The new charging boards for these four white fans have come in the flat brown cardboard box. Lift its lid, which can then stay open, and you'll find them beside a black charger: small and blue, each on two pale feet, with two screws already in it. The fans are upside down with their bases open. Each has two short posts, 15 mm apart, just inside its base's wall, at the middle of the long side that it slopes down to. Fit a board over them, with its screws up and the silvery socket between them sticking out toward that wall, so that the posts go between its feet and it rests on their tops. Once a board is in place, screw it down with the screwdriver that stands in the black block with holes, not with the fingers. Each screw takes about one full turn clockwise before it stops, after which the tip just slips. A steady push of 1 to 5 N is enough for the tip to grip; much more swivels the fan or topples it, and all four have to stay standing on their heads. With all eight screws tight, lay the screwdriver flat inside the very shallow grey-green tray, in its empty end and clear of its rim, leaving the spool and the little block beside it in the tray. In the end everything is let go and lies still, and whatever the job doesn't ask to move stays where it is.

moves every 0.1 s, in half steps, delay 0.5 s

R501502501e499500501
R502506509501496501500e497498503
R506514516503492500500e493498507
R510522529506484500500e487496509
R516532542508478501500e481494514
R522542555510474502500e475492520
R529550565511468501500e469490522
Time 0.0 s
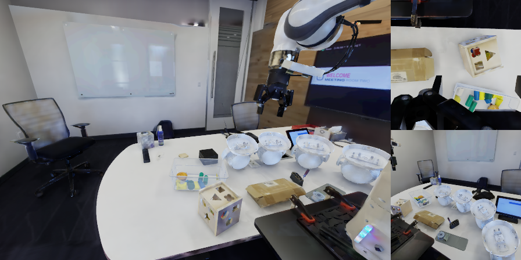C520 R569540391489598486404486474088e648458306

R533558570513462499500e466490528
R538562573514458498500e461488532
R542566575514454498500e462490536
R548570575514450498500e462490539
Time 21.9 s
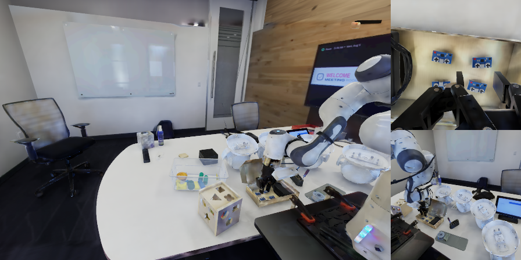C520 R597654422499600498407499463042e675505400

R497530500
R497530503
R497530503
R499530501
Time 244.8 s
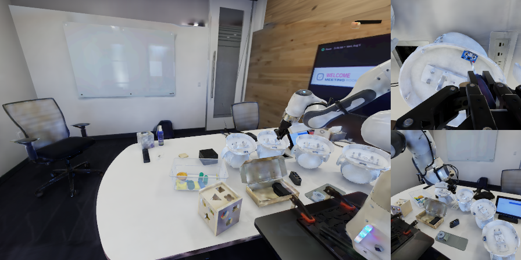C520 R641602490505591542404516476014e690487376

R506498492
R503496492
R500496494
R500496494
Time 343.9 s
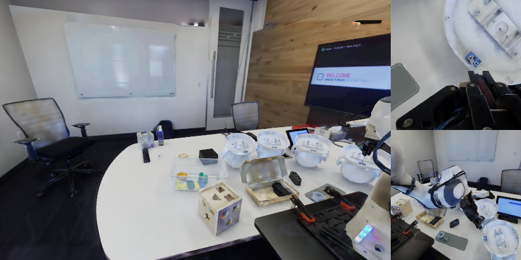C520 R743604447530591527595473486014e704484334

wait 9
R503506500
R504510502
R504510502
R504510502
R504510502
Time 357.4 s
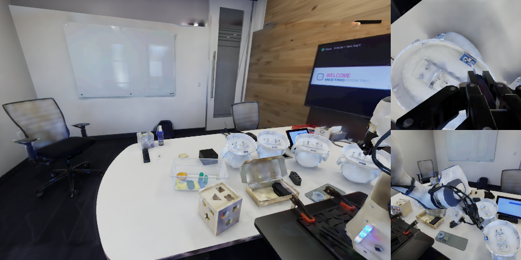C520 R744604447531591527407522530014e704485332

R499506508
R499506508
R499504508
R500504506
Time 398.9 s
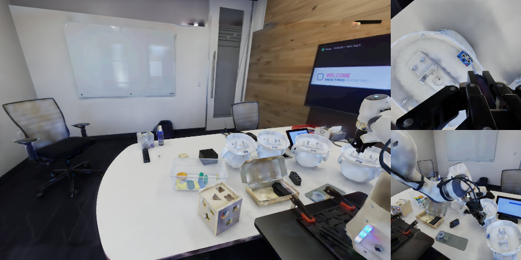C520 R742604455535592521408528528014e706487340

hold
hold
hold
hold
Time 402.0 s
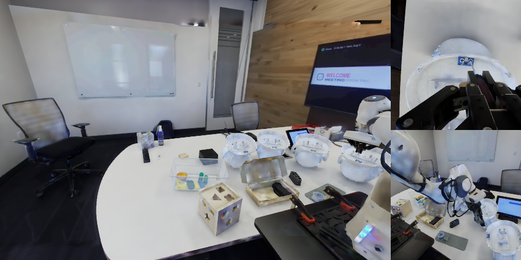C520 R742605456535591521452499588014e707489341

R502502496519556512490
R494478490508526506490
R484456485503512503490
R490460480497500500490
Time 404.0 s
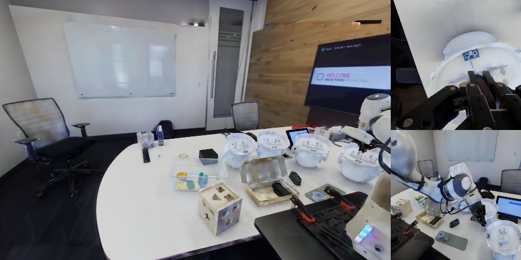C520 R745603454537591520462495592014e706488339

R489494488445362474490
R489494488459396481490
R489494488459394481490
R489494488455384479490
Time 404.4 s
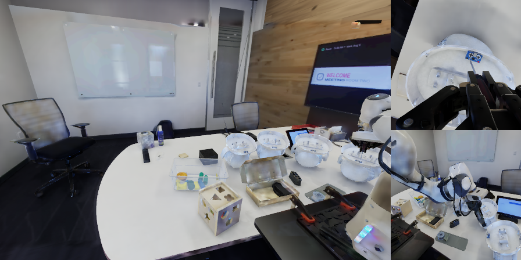C520 R745603454537591520424517563014e706488339

R491494490448368474490
R491494490445362474490
R489494491444358473490
R489494491445360474490
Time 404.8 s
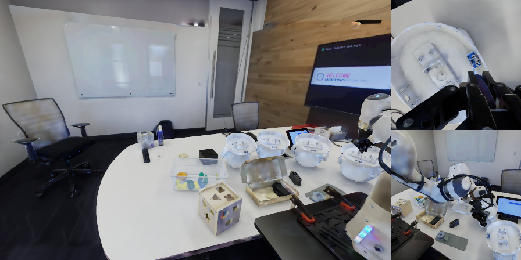C520 R745603454537591520407537502014e706488339

R489494491459396481490
R489494491457394482490
R489494491455384479490
R488494492446368476490
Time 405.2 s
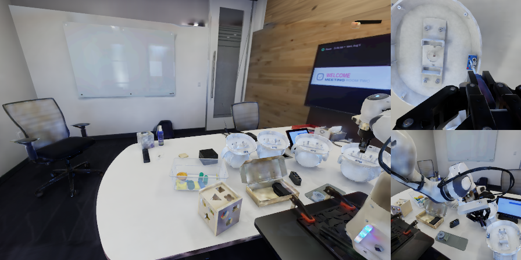C520 R745603454537591520433541439014e706488339

R488494492445360474490
R486492494444356473490
R486492494442354474490
R486494494441354472490
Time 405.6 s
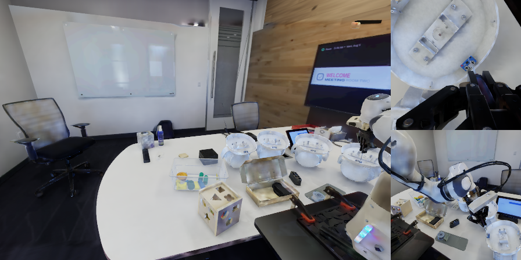C520 R745603453537591520484527405014e706488339

R486494491441354472490
R486494491441352472490
R485494492459394481490
R485494492475434490490
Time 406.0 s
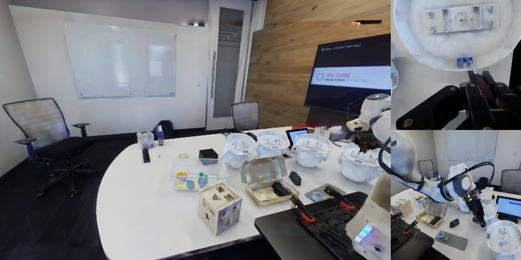C520 R745603453537591520550498414014e706488339

R485494492487466498490
R486494491494482500490
R486494491497490503490
R486494491497492503490
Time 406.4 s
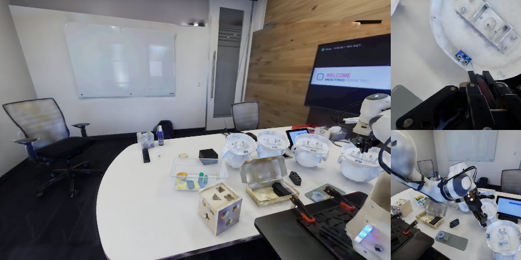C520 R745603453537591520590469469014e706488339

R486494491498494504490
R489496491
R491498492
R493500495
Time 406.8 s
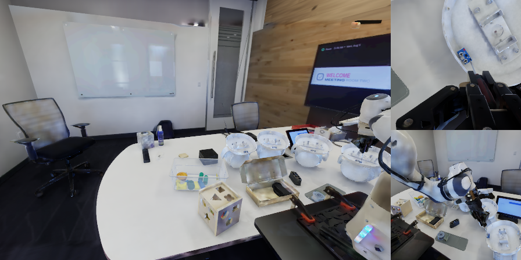C520 R745603454537591520593464489014e706488339

R496502498
hold
hold
hold
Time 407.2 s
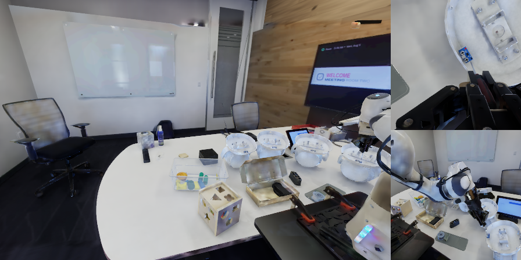C520 R744602453536591520593464492014e706488338

hold
hold
R501502504e499498508
R502510509e497498518
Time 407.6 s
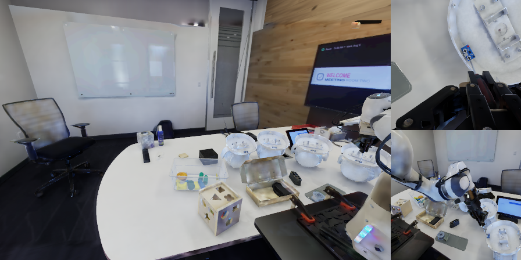C520 R743602452535592520594466492014e706488337

R502514511499500499490e497500524
R504512510e497498524
R506508510
R508502509
R511500506
R511500506
R511502506
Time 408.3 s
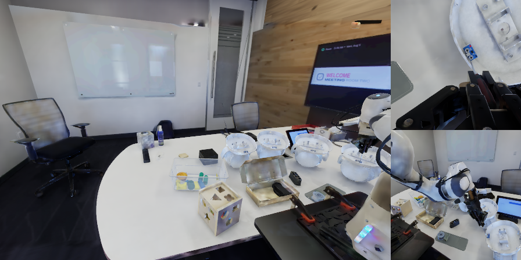C520 R743603452534592520594466492014e706488337

R508500506
R504500504
R501498504
R500496503
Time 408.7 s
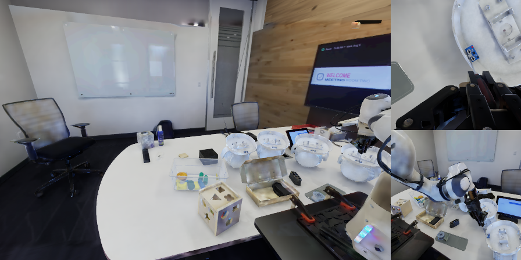C520 R743604453534592519594466493014e706488338

hold
R500496497
R500496497
R499498496
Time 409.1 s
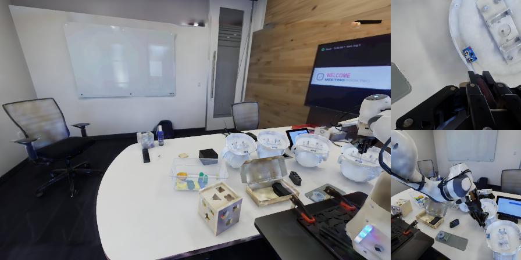C520 R744604454535592519594466493014e706489339

R497500497
R496500496
R495502497
R495502497
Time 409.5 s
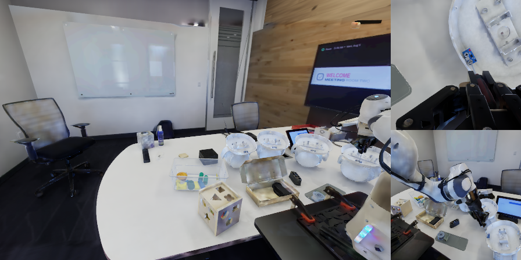C520 R744604454535592520594466493014e706488340

R497502497
hold
hold
hold
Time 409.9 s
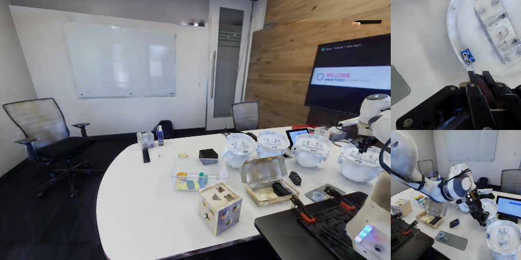C520 R744604454535591520594465492014e706488340

R501504501
R504510502
R504510502
R504508504
R502506506
R501504507
R501504507
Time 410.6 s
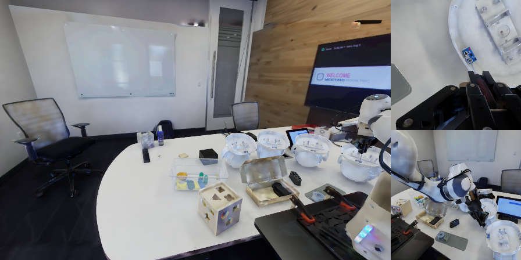C520 R744604453535592519594466492014e706488340

R502504506
R502504506
R504502504
R505502506
R505502506
R504502504
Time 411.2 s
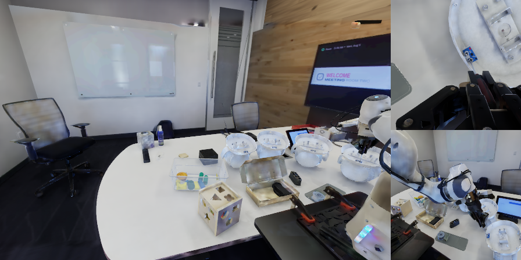C520 R744605453535592519594466492014e706488340

R501502504
R501502504
R500504503
hold
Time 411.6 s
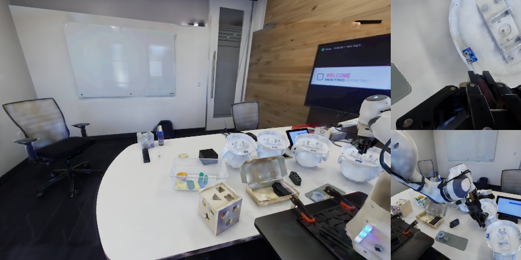C520 R744605453535592519593465492014e706488340

hold
hold
hold
R500502500515540508490
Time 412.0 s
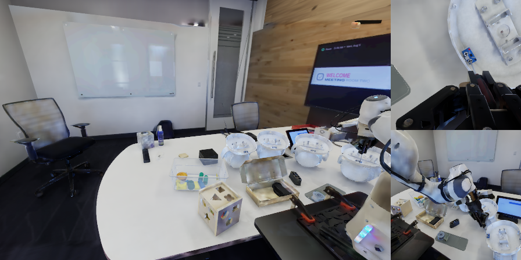C520 R744605454536591519593465492014e706488340

R500500500532582517490
R501500499544612525490
R501500499549626528490
R500500497552632529490
R500500497553636530490
R500502497553638530490
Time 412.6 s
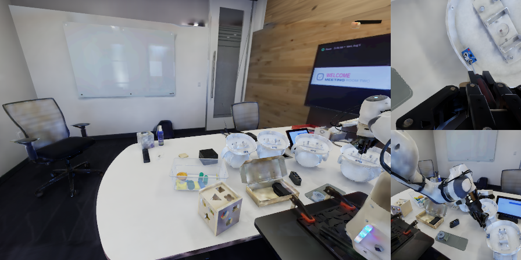C520 R744605454536591520592469475014e706489340

R500502497555638532490
R502502496555638532490
R500502494555638532490
R500502494555638532490
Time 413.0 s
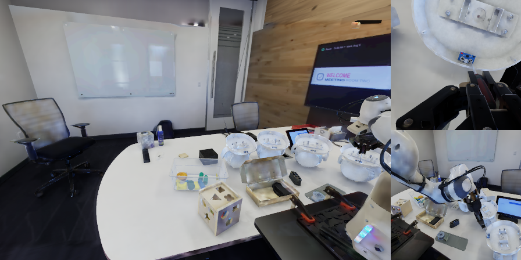C520 R745605454536591520564491424014e706489340

R502502493555638532490
R502502493555638532490
R501500492556638530490
R501500492556638530490
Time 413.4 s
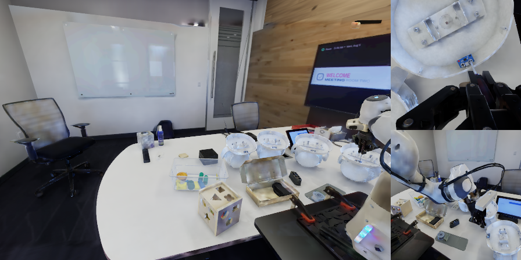C520 R745605454536591519498522402014e706489340

R502500490556638530490
R501502489556638530490
R502502487555640532490
R501502486553640530490
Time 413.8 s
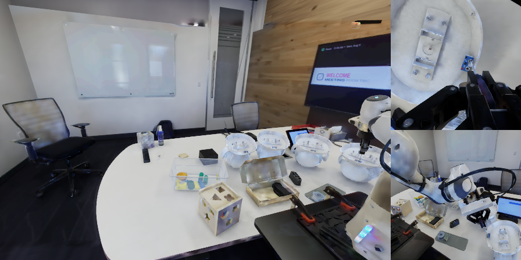C520 R745605454536591519427540445014e707489340

R500502484553640530490
R500502484553640530490
R498502486553640530490
R498502486552636529490
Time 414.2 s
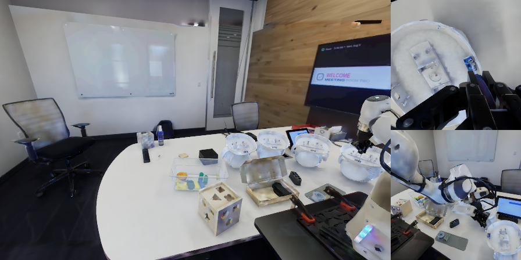C520 R745605454536591520407535508014e707489340

R500502484537600521490
R498500486537600521490
R498500486541610522490
R499500487547624525490
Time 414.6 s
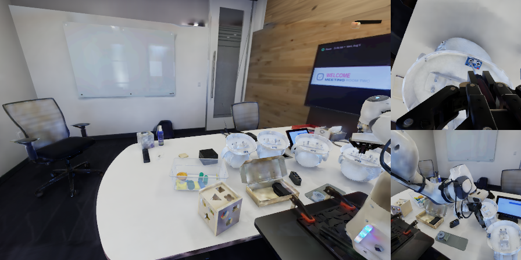C520 R744605454535591520434509575014e707489340

R499500487549632528490
R499500487551636527490
R499500487536596519490
R499500487519556510490
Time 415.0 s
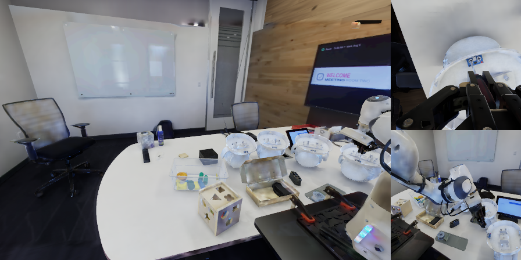C520 R744605455535591520487483598014e707489340

R490478482507526505490
R482454476501512501490
R484460479496498498490
R487470479493490495490
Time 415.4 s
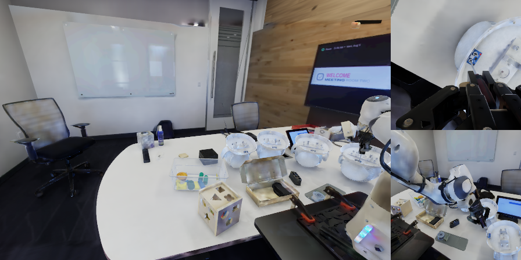C520 R744605455535591521551463577014e707489340

R493488480489484494490
R494498481486478494490
R498498483488482495490
R498498483474446486490
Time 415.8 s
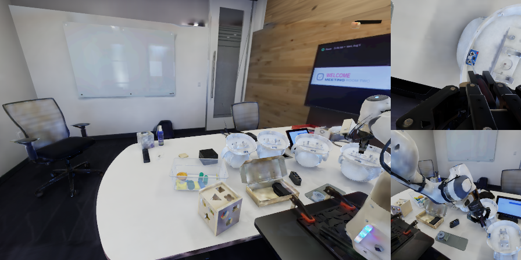C520 R744603456535591522565460565014e706488340

R497498484460410479490
R497496484449382473490
R497496484444368470490
R497496484442362468490
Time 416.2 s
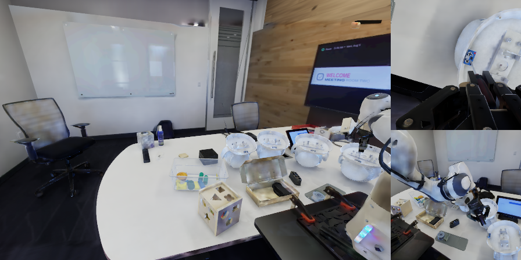C520 R743602455535591522560460570014e706487340

R498496486441360467490
R500496484441358467490
R500496484441358467490
R500496484441358467490
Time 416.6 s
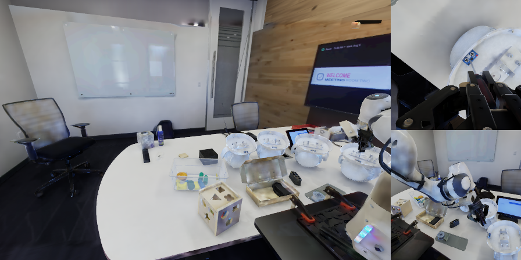C520 R743603455535591521513473595014e706487340

R500496484441358467490
R501496486458400476490
R501496486474440486490
R501494486485470492490
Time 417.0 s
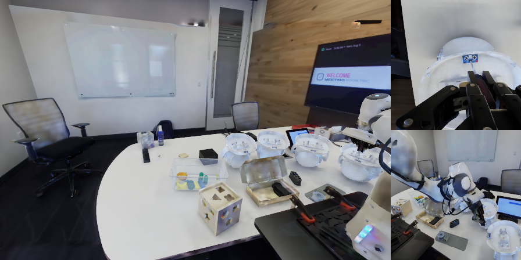C520 R743603455535591521452498588014e706487340

R501494486490484495490
R501494486493490498490
R501494486493494498490
R501494486496496498490
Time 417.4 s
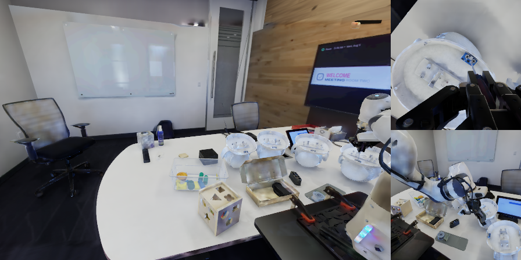C520 R743603455535591521412525540014e706487340

R499494487
R496494490
R496496493
R498496494
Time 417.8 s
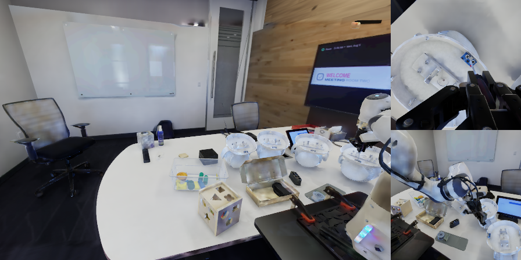C520 R743603455535591521410527534014e706488340

R497498497
R499498496
R500498497
R501496499
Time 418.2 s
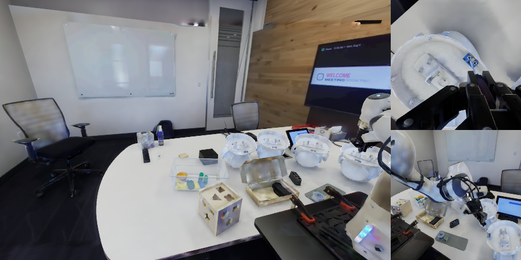C520 R743602454535591521409528532014e706487339

hold
hold
hold
hold
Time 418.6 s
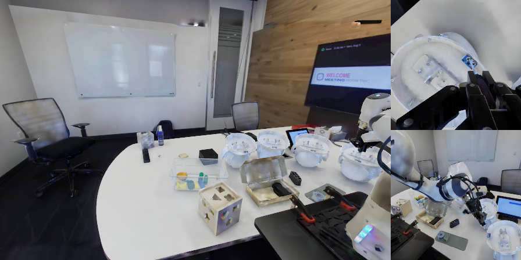C520 R743602454535591520409528532014e705487338

hold
hold
R503506503e504506504
R507516505e509514508
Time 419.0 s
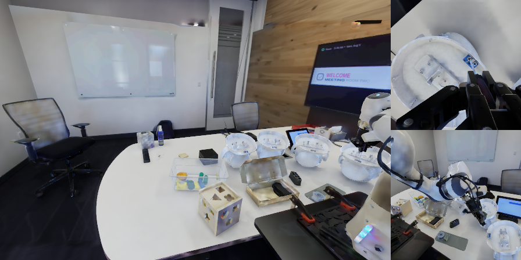C520 R743602453536591520410528532014e705487339

R508520506e512518508
R509520508e512518508
R506518510
R506514513
R505512514
R505512514
R505512514
R505510514
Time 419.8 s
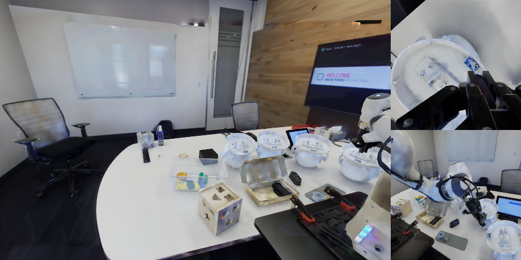C520 R744603452536591519410528533014e705487339

R506508513
R505506509
R504504504
hold
hold
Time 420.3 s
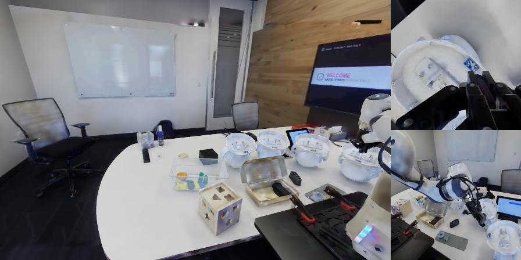C520 R743604453536591519410529532014e705487339

hold
R499496499
R499496499
R499496499
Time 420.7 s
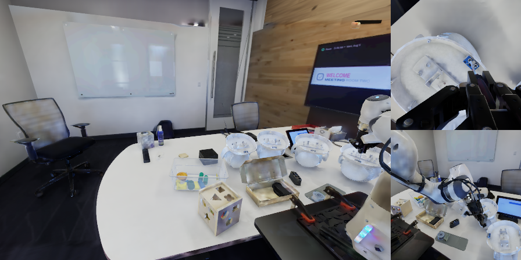C520 R744605454535591520410528532014e707489340

R499496499
R499496499
R500496497
R500496497
R500496497
R500496497
R500496497
R500496497
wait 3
R497502497
R496502498
R496502498
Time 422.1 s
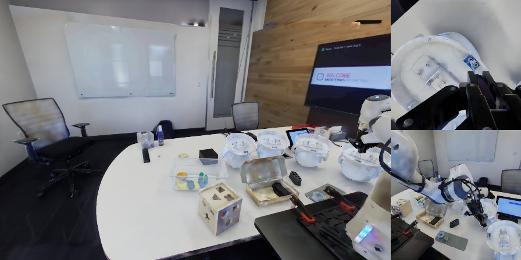C520 R744605454536591520410528533014e707489340

R496502498
hold
hold
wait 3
R503504500
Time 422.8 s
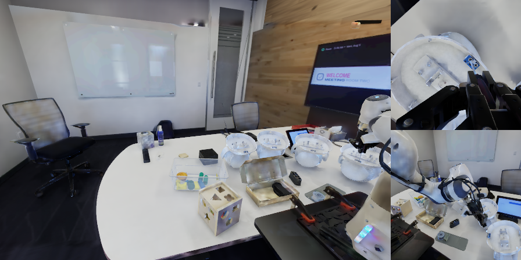C520 R744604454536591520410528533014e707489340

R503506500
R503506500
R503506500
R504506502
R504506502
R504506502
R503506503
R503504503
R501504504
R501504504
R501504504
R501502504
R501502504
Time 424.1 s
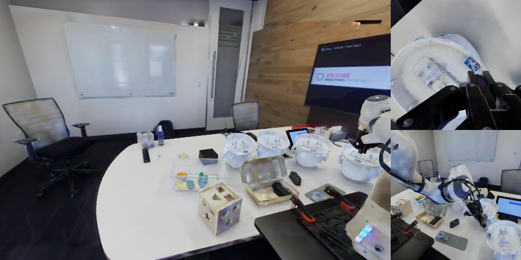C520 R744605454536591519410528533014e707489340

R501502504
R501502504
R501502504
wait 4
R500500500515536508490
R499500501529572517490
R499500501538600522490
